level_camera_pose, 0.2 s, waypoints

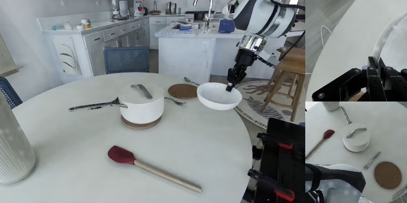R 338 325 642, -31 94 -16, -75 -34 -56, 8. Camera 445, -1 51 86, 100 2 0
R584581411469594484425466444008

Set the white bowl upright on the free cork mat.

R577585432471593479424464446000
